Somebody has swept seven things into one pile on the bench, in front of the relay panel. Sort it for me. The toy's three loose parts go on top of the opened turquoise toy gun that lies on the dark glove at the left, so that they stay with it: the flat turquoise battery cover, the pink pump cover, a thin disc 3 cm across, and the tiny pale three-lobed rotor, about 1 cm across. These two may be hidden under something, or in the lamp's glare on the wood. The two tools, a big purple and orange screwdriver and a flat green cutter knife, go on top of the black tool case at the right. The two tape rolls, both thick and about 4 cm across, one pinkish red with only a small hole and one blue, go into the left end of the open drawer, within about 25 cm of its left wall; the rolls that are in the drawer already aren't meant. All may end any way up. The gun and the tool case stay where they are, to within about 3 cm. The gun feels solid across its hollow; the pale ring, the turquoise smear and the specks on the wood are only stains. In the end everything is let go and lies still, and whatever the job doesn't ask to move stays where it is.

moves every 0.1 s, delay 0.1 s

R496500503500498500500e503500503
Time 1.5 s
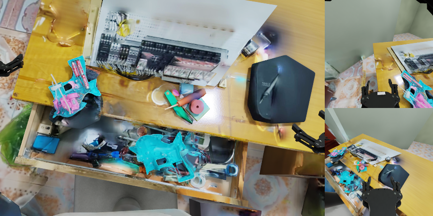C574 R604647285467557575591498542070e596641169 L420679333522557579596501473071e421670206

R486502512501491499500e512501512
R472504523502483497500e523501525
R460506531503476496500e532499537
R451508532502470493500e537494547
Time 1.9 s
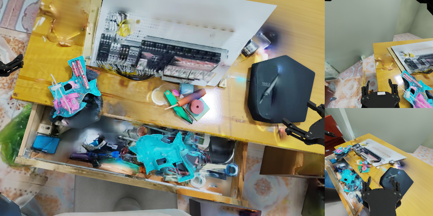C574 R596648291456557569582494557070e602641176 L420679333522557579596501473071e421670206

R450512528501468490500e539487554
R453516522500467487500e536479556
R464521514498468483500e532472556
R477523508497471481500e527466552
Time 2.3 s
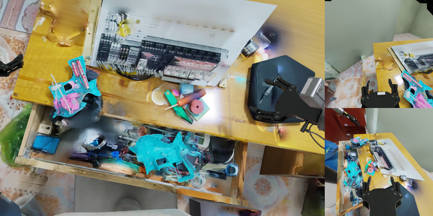C574 R577655302439566544546484588070e617635196 L420679333522557579596501473071e421670206

R491522504496475481500e520463545
R502519501496480482500e514465536
R509514500497486485500e509471525
R508508500498492491500e504482514
